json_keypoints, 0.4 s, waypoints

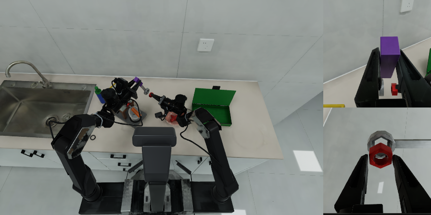R 476 28 184, 55 84 1, -31 19 93, 27. L 449 102 345, 83 -56 5, -56 -83 -1, 18. Camera -95 -14 981, 52 -1 -85, 0 -100 1
{"right": {"points": [410.1, -72.2, 182.8, 483.1, 23.6, 161.7, 468.4, 32.8, 205.8]}, "left": {"points": [349.2, 168.7, 339.5, 438.0, 86.0, 345.2, 459.3, 117.6, 345.4]}}

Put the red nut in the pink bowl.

{"right": {"points": [383.6, -113.3, 216.1, 457.4, -38.3, 157.7, 457.0, -27.4, 174.4]}, "left": {"points": [349.2, 168.7, 339.6, 443.1, 93.5, 345.2, 454.2, 110.1, 345.3]}}
